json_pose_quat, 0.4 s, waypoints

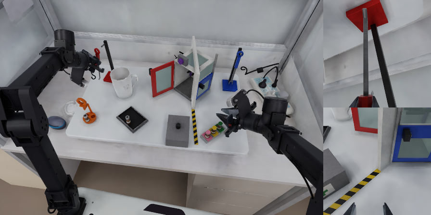R 367 -156 111, 52 73 -43, 81 -58 0, 28. L 511 361 162, 73 -17 -66, 37 91 18, 12. Camera -110 -37 710, 61 13 -78, 18 -98 -2
{"right": {"position": [0.367, -0.156, 0.111], "rotation": [0.244, -0.752, -0.387, -0.474], "gripper": 0.028}, "left": {"position": [0.511, 0.361, 0.162], "rotation": [0.412, 0.209, 0.887, 0.003], "gripper": 0.012}}

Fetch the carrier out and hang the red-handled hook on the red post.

{"left": {"position": [0.533, 0.363, 0.152], "rotation": [0.423, 0.115, 0.899, -0.026], "gripper": 0.000}}
